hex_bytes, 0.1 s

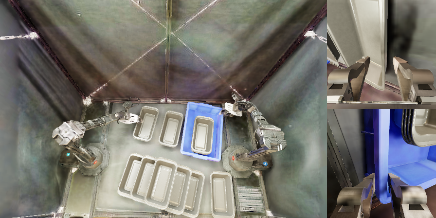R 407 1156 536, -48 86 15, -85 -50 15, 18. L -166 1188 497, 56 79 25, -83 51 24, 41. Camera 1239, 0 90 44, 100 -1 0

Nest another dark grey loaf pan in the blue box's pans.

800800800800800800FFF7FE7FB7F98057FA7F7464
